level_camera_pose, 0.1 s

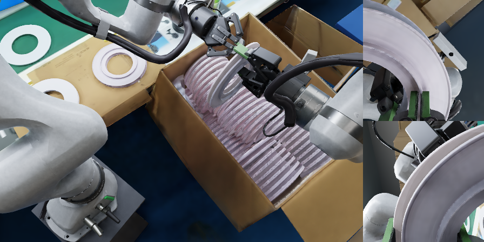R 134 545 420, -73 0 69, 0 100 0, 59. L 163 576 463, 73 -1 -68, 52 -64 56, 7. Camera 863, 0 91 42, 100 0 0
R534636355427500569500600500059 L541644366573499432552436556007

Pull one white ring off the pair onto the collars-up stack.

R534636355427500569500600500060 L540644366573500431553436556000
